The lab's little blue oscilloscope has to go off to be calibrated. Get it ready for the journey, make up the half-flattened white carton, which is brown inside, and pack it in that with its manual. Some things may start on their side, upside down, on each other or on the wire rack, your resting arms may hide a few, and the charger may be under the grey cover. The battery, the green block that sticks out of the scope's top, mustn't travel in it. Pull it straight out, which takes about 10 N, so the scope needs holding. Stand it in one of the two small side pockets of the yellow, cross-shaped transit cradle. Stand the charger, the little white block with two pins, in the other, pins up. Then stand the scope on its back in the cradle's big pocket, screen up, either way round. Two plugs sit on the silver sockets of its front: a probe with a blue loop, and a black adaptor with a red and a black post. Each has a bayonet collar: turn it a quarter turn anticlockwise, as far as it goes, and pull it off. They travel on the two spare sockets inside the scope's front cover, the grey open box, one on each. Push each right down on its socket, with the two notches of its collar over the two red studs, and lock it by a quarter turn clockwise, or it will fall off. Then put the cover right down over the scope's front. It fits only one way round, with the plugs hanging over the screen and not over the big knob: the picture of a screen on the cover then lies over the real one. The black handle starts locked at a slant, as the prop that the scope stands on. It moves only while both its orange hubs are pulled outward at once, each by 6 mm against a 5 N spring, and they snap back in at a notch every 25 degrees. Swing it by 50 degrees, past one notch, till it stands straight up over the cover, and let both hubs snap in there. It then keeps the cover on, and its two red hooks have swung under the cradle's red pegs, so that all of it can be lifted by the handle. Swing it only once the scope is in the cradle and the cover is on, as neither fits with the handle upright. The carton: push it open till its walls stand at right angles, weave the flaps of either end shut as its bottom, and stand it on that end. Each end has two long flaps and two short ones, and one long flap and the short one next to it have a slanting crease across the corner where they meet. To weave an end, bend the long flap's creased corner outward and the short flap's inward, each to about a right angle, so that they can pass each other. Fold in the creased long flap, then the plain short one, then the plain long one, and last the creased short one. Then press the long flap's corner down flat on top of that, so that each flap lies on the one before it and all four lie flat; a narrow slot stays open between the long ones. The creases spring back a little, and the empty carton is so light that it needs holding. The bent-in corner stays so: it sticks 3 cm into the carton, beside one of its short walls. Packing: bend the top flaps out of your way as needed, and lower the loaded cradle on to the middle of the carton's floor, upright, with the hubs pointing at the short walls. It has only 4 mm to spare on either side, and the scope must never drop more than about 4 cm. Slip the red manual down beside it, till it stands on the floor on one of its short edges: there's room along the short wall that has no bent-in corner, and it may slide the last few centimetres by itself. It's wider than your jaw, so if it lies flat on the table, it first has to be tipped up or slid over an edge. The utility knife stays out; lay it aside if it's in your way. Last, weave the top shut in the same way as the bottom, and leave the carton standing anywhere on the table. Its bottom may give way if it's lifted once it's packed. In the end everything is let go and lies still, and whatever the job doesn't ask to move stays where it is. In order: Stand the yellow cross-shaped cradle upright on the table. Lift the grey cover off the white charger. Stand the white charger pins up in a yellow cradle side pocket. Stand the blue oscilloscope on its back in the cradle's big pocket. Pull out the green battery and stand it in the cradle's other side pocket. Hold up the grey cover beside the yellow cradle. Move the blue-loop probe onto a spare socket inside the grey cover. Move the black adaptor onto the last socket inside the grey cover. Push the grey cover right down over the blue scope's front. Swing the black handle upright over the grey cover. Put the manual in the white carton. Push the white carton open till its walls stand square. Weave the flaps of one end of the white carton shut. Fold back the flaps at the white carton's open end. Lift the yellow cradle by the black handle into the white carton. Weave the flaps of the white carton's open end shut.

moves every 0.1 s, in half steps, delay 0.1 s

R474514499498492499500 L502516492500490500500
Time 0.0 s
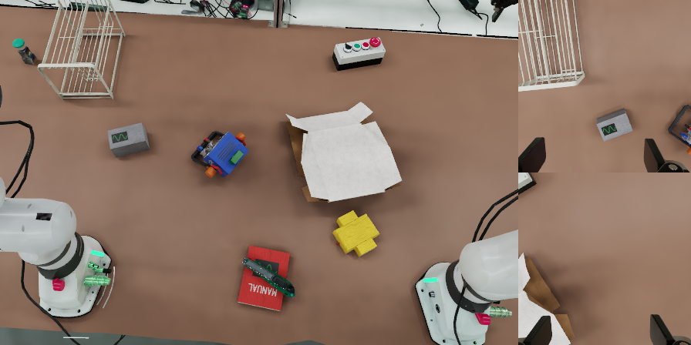C565 R651665426502600496596496472088e637611312 L387660454501600497600498491088e373614339

R449530496496482498500 L501530483500480500500
R431540496495478496500 L503540479502476501500
R462522495499488497500 L502522486502486501500
R468518494499488497500 L502522487500486500500
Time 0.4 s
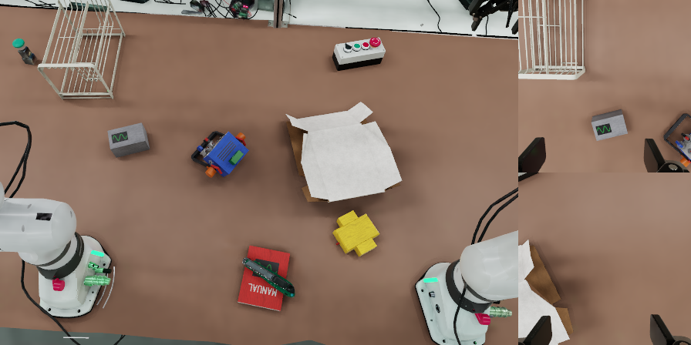C565 R640671426505600493598494483088e635611312 L387666451501600497600499503088e373612335

R457524493496482498500 L502528486500480500500
R432538494495478496500 L503540479500476500500
R461524499499488497500 L502524486503486499500
R469520494499488497500 L502522486502486501500
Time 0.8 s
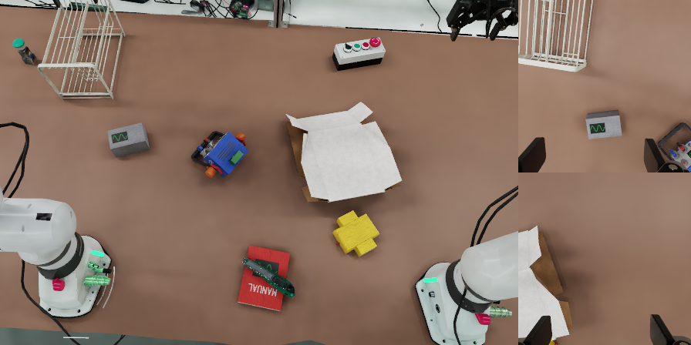C565 R629677425508599492600492497088e633611312 L388672447501600497598499518088e373611331

R459524489496482498500 L502528486502480501500
R431538487495478496500 L503540479500476500500
R461524495499488497500 L503524488502486501500
R472520493499488497500 L502520486500486500500
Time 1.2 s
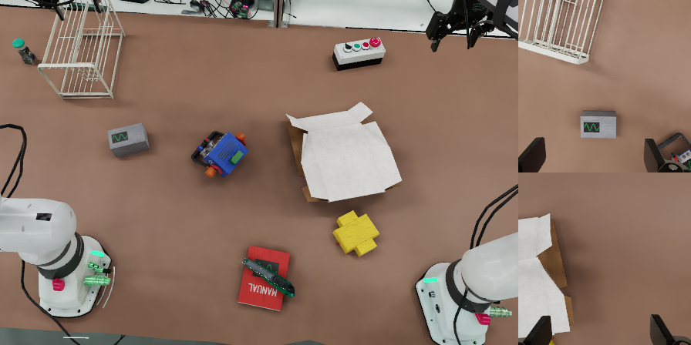C565 R620682423510599490599491508088e631611312 L388678445501600498595500530088e373610327

R462524487497482496500 L503526484502480501500
R434538480495478496500 L501540478502476501500
R459524489499488497500 L502526487502486501500
R471520491499488497500 L502522487500486500500
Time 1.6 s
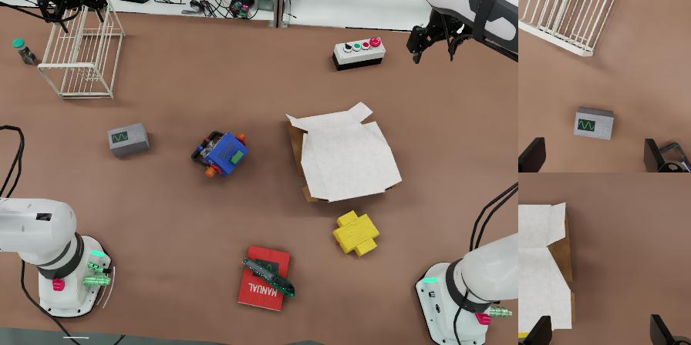C565 R611688420513599489597489521088e630611311 L388684441501600498591500542088e374610324

R461524484497482496500 L502526486500480500500
R438538473495478496500 L503540479500478500500
R462524487499486497500 L504524486503486499500
R475520488499486497500 L503520488503486499500
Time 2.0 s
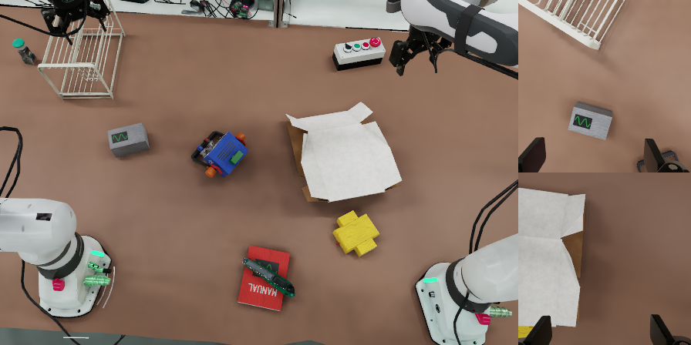C565 R601693416516598489594488533088e628611311 L389690438501600497584501554088e374609321

R463524480497482496500 L501526483502480501500
R440538467495478496500 L501540478500476500500
R462524482499486497500 L502524487502486501500
R475520484499486497500 L501520489502486501500
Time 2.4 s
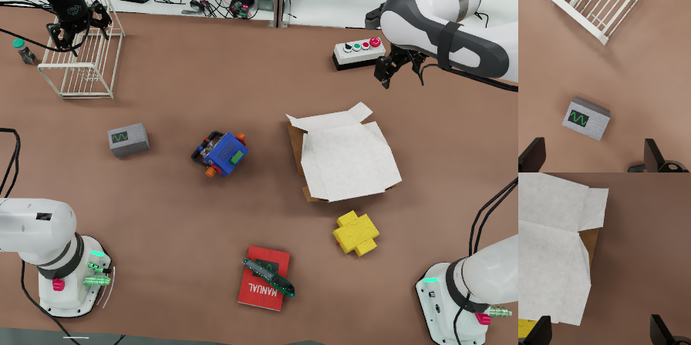C565 R592700411520597489588487546088e626611311 L389696435501600498576501565088e374609318

R467524476497482496500 L503526484500480500500
R445536461497476496500 L501540478500476500500
R466524477499486497500 L502526487502486501500
R476520480499486497500 L502520487502486501500
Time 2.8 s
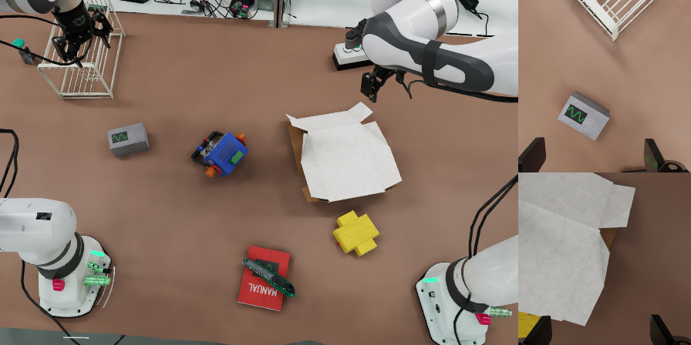C565 R584705406523597490581486557088e624611310 L389701432501600498567501574088e374609317

R469524472497480496500 L503526484502480501500
R448536456498476495500 L500538480502476501500
R468524474499486497500 L502526487502486501500
R479520479499488497500 L502520487500486500500
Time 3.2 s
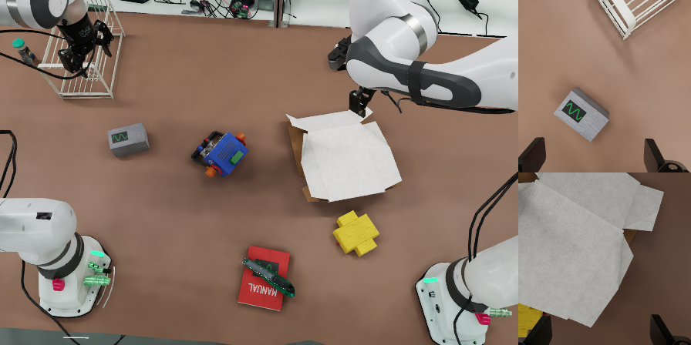C565 R577710399527596491572486568088e623611309 L390707429500600498556501583088e374609314

R472526469497480496500 L502526486500478500500
R452538451496474494500 L503540479500476500500
R457538451498476495500 L503540479503476499500
R467532458497478496500 L501536478503476499500
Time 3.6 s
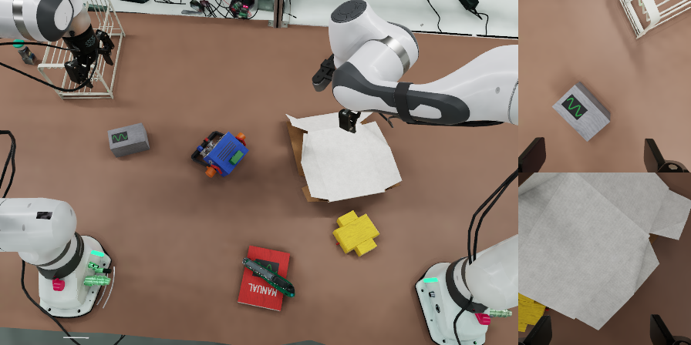C565 R569717390531595494559486579088e621612308 L390715425501600498541502591088e375609313

R470532457497476496500 L500536480502476501500
R467532449497476496500 L503538479502476501500
R469532448498476495500 L504538482502476501500
R474532452496476494500 L502536481502476501500
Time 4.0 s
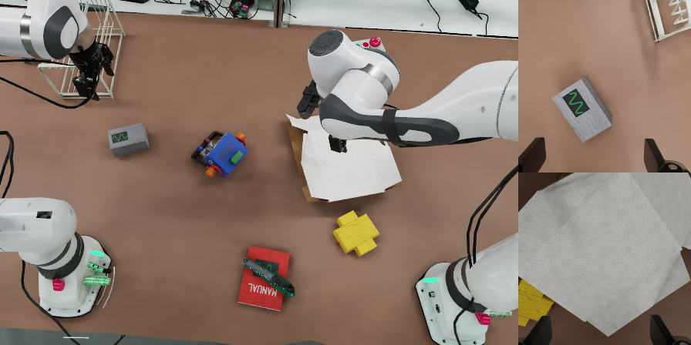C565 R562723380535594497544487589088e619612307 L391722421501600499524501597088e375609312

R473532450496476494500 L503536479502476501500
R473534450497474496500 L503538479500474500500
R478530452497476496500 L500538480500476500500
R483530448497476496500 L501538483502476501500
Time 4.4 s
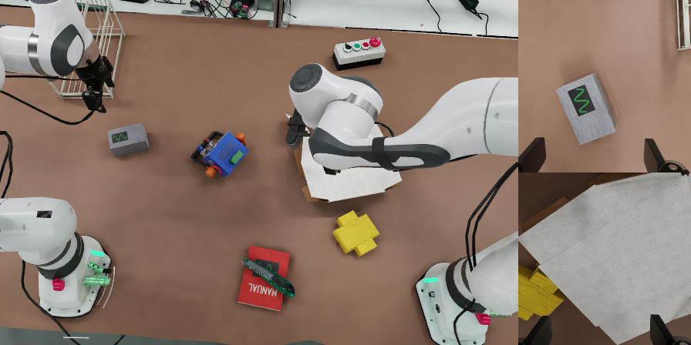C565 R557730369539592501526488596088e617612306 L391730417500600498506502600088e376609311

R485528447498474495500 L504540482502474501500
R486530449498476495500 L504538482502478501500
R487530447498476495500 L501538483503478499500
R489528448495476496500 L501540483501474498500
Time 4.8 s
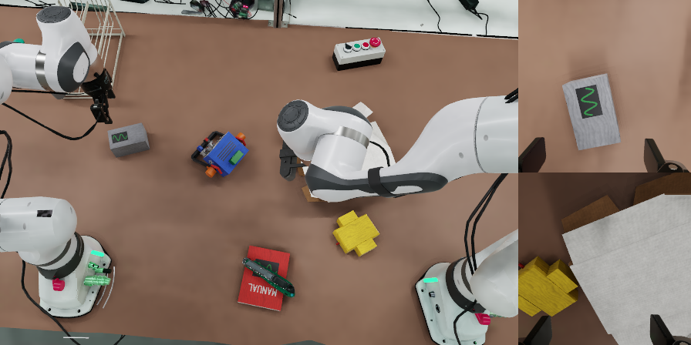C565 R554736358542591506508490599088e615612304 L391738413500600500488500599088e377609312

R491528449497478496500 L502540481500478500500
R493528448497476496500 L503542488502484501500
R494530446498472495500 L502544492502486501500
R497526450498478495500 L499542493500488500500
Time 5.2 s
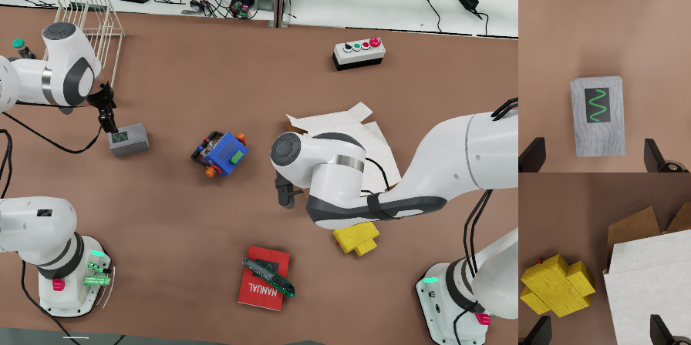C565 R552741348543590510492493599088e614612302 L392745410500600500476500597088e377609314

R500526449498478495500 L501522498500494500500
R503528451496474494500
R503528453497476496500 L499496502
R503526453497480496500
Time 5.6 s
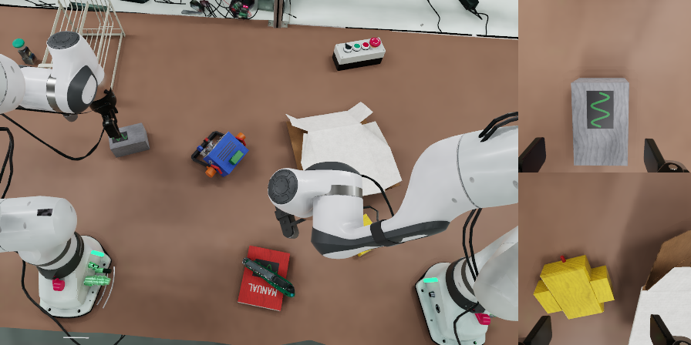C565 R552747336544588516474496596088e612612301 L392749409501600500472501596088e377609317

R504518464497482496500
R506520463498482495500
R502518468499484497500
R504518482501490498500
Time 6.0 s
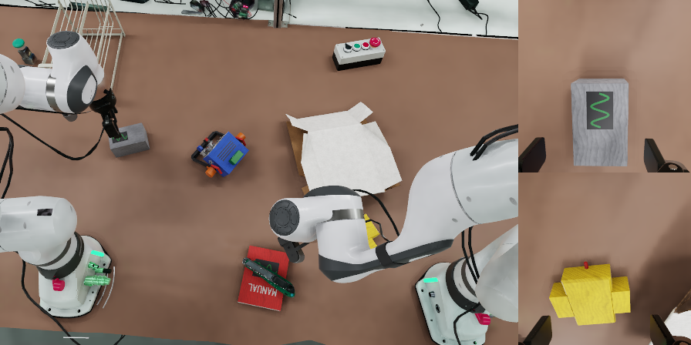C565 R553751328545587520461499592088e611612299 L392749409500600500472500596088e377609317

R506518492500492500500
R507516494
R503514493498496499500
R503512493501494498500
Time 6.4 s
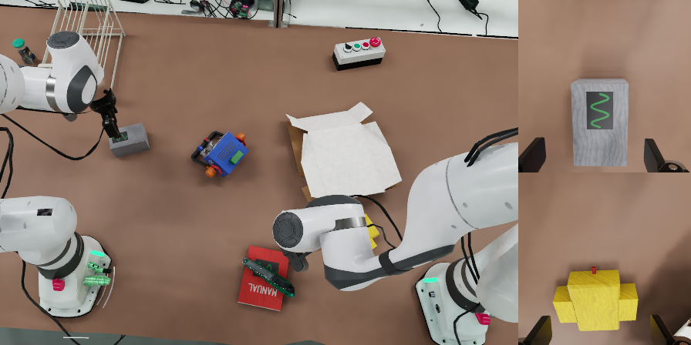C565 R554754325544587522456499590088e610613299 L392749409500600500472500596088e377609317

R503514493
R503512493500496500500
R503508495
R501504498
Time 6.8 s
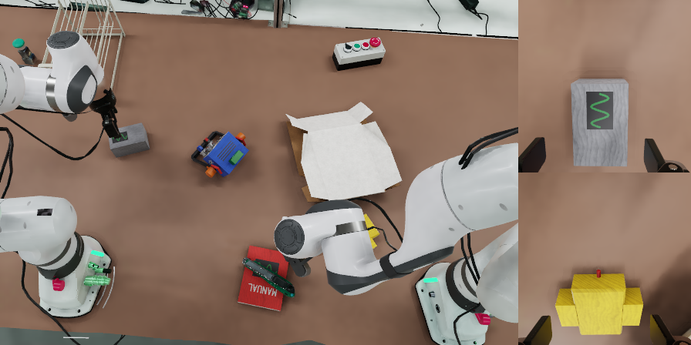C565 R555757324544587523453500588088e609613300 L392749409500600500472500596088e377609317

hold
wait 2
R512528503 L498530499
R525554507 L497558501
R529564509500502500500 L498570504
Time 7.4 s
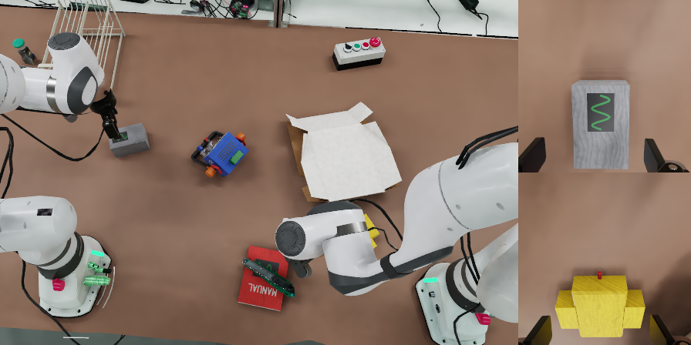C565 R557760324544587524453500588088e608613301 L392752409500600499472501596088e377610319

R521548512 L501558507
R513532510 L500540504
R514528507 L501536503
R514526509 L501532503
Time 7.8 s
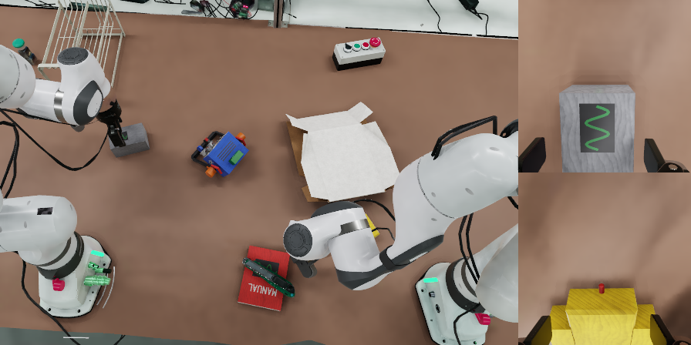C565 R561769326544587523454500589088e604616307 L392763409500600499472501596088e376611331

R507518508 L501522503
R506514505 L501516503
R505512503 L499516502
R506512505 L499520502
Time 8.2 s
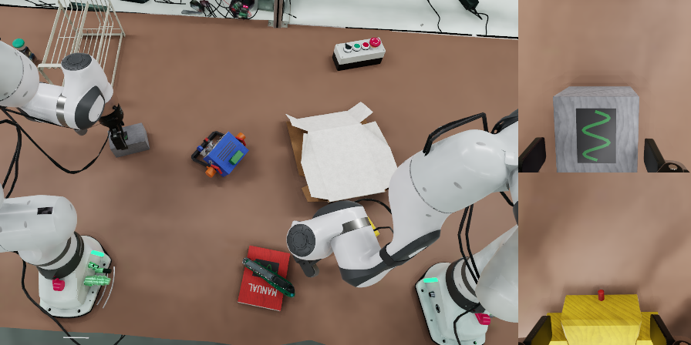C565 R563773327544587523454500589088e602618310 L392767409500600499472501596088e375612336

R506514505 L501520503
R506514505 L500518504
R506512505 L500514504
R503506504500502500460 L499510502500498500460
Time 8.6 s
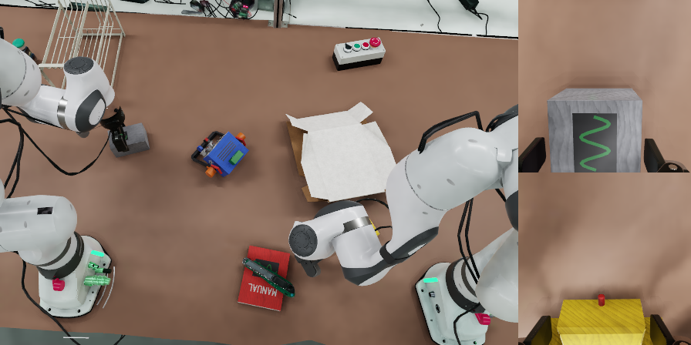C565 R565776327544587523454500589088e601618311 L392771409500600499472501596088e374613339

R501502503500502500460 L502504501500498500460
R500500500500500500460 L502502501502500501460
R500500500500500500460 L501502503502500501460
R500500500500500500460 L499502502500500500460
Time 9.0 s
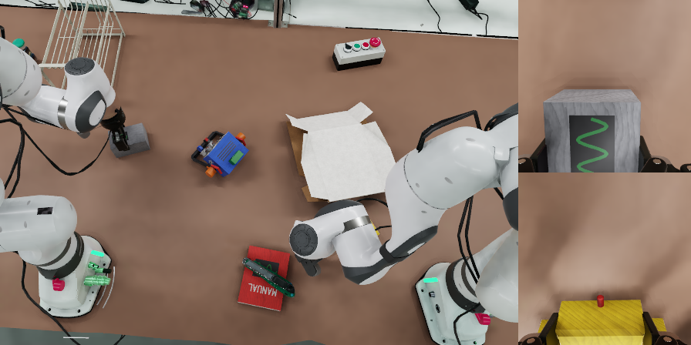C565 R565776328544587523454500589073e601619312 L392771409500600500472500596073e374614340

R500500500500500500460 L500502500500500500460
R500500500500500500460 L500502500500500500460
hold
hold
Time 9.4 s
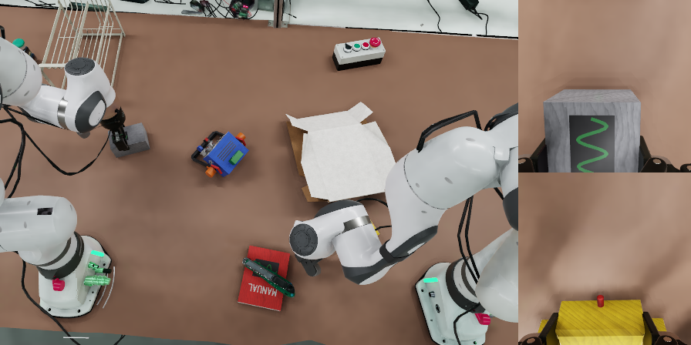C565 R565776328544587523454500589073e601618311 L392771409500600500471500596073e374613339

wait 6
R500478500 L500474500
R500456500 L500446500
R499436502 L501422498
R503436499 L501424494
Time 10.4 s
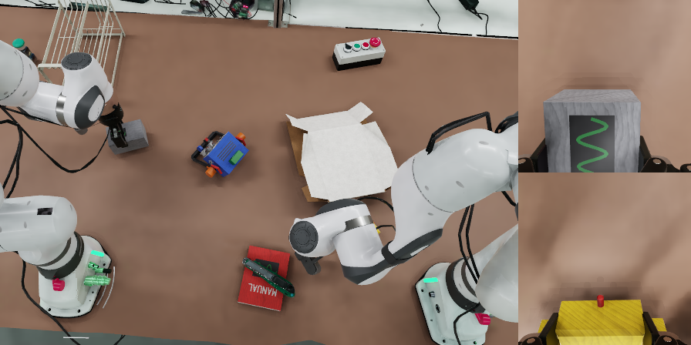C565 R564769328544587523454499589073e605616307 L391762410499600500471500596073e376612332

R496440503 L523444502
R491438509 L546454511
R484440515 L567468518
R484446515 L563476517
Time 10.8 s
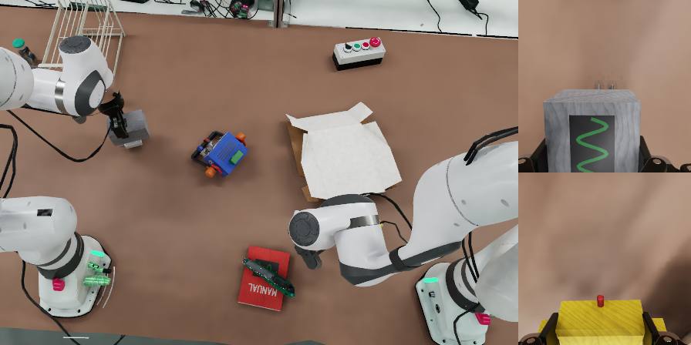C565 R562759329544587523454499589073e612612299 L398753411500600500472500596073e377610323

R485458513 L553486514
R492474507 L531492510
R493478506 L524492509
R495478506 L523492508
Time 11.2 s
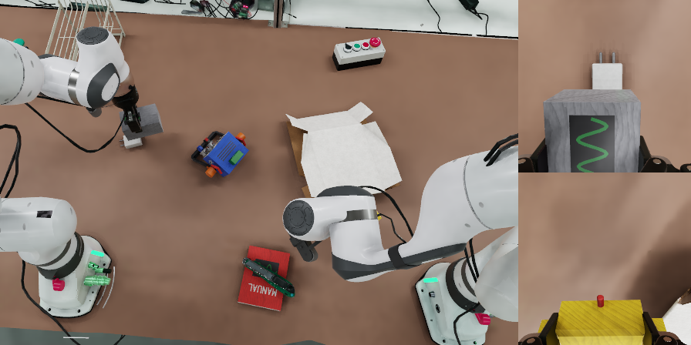C565 R559751332544587523454500589073e615611296 L407750414500600500471500596073e379610325

R491472509 L530492507
R495476506 L523494507
R496484505 L517494506
R497486505 L515496505
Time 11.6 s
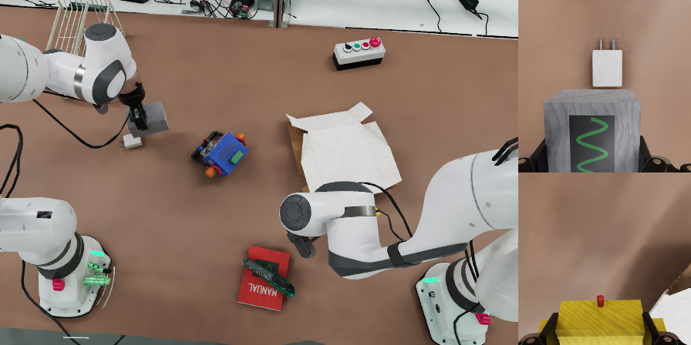C565 R557747333544587523454500589073e616611295 L412748415500600500471500596073e379610326

R497486505 L515496505
R498486504 L514496504
R496486503 L513494506
R498488504 L510496502
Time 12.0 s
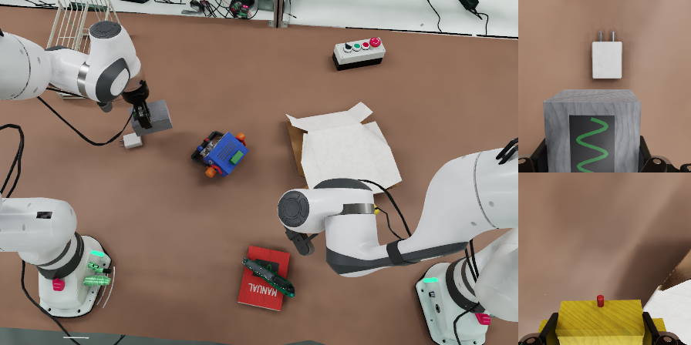C565 R556745334544587523454500589073e617611295 L415748416500600500471500596073e379611327

R501492503 L505498503
R503498499
R503498499
hold
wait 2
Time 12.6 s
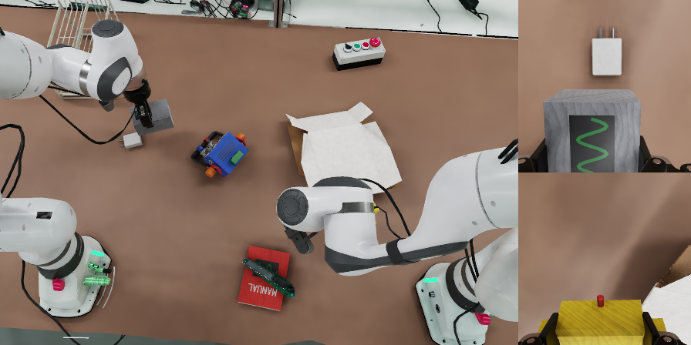C565 R556744334544587523454500589073e617610294 L416747416500600500471500596073e380611327

hold
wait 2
R489488519497500516490 L501504494500516500490
R477474540495502533490 L502508490500532500490
R473464556494502541490 L504512486501538498490
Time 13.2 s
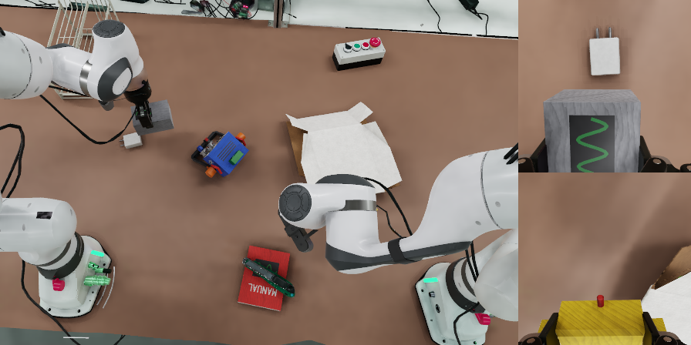C565 R554742337538590522455498589073e619610292 L416748416499600500479500598073e380611327

R478470547494502537490 L506512487501538498490
R471474544494502537490 L504512486501536498490
R472470549493502539490 L506510487501536498490
R473468547493502539490 L503512488501538498490
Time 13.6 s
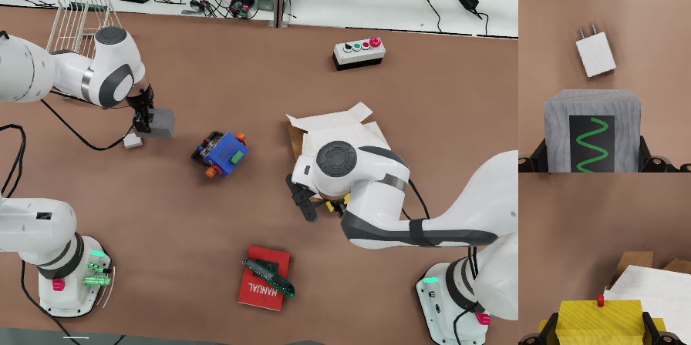C565 R548735348512598517459489590073e629609285 L417750413499600500508500600073e380611327

R472472544493502539490 L504512486501538498490
R471472544491502538490 L503512488501536498490
R471470546491502538490 L506512487501536498490
R471468546491500538490 L506512487501536498490
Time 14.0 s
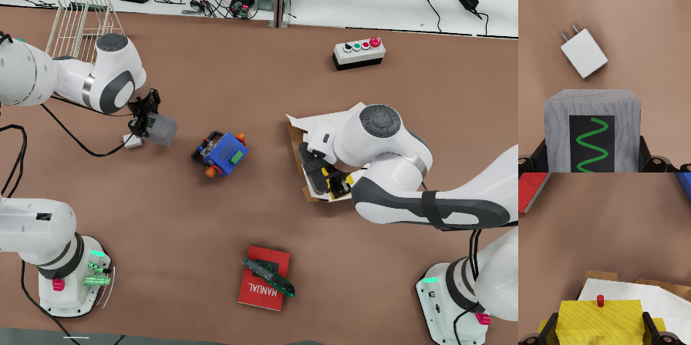C565 R543728358485598512465483592073e635609284 L417753411499600500535500594073e380611327

R468468545490500540490 L506510487501538498490
R468470545488502539490 L503510488498538499490
R469470547487502536490 L503510488498536499490
R466470548487500536490 L503512488501536498490
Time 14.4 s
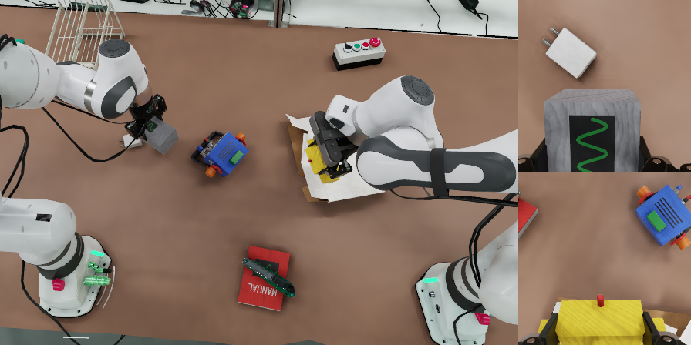C565 R536720369456590505472481594073e638609290 L418755408499600500563501578073e380611327

R465468550488500539490 L503512488501536498490
R467468551488500539490 L504512486501536498490
R468468549487500538490 L504510486501538498490
R467468551486498535490 L505512489501538498490
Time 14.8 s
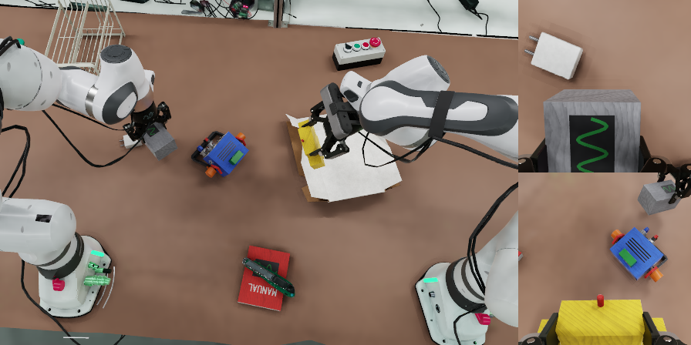C565 R531714377436576499477482596073e637609296 L419757406500600500580500560073e381611328

R468468553487498536490 L502512486501536498490
R468470553487500536490 L503512488501536498490
R469472552486500535490 L503510488501536498490
R472470551486498535490 L503512488501536498490
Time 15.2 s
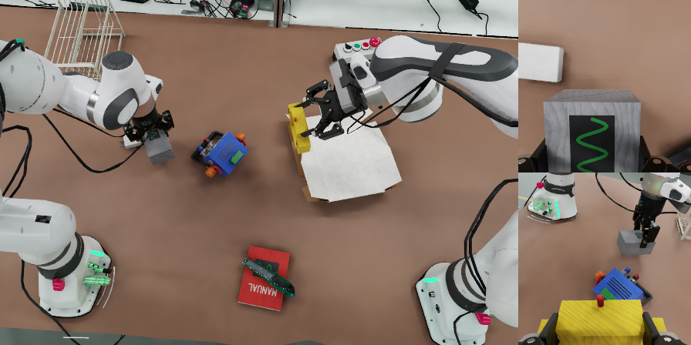C565 R525706387418556492481486597073e631610304 L420759403500600500593500536073e381611328

R473468553486498535490 L505512489501538498490
R473470553486498535490 L504512486500538500490
R471472553486496535490 L503512488500536500490
R471472553484496534490 L502510490503536499490
